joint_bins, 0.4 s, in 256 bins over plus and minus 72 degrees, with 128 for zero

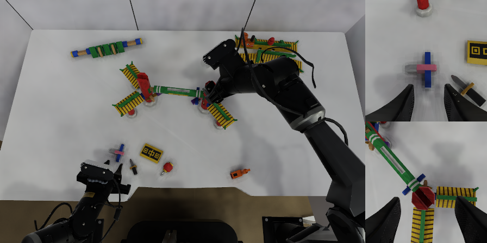R joints 25 101 -92 8 56 -18, 397 -88 192, 37 33 -87, 67 -75 -1, 61. L joints -60 67 -7 -91 -36 59, 198 206 41, 70 -13 -70, -26 -96 -8, 33. Camera 121 4 750, 29 0 -96, 0 -100 0

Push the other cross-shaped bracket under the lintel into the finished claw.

128 128 128 128 128 128 157 138 140 128 155 131 105 87
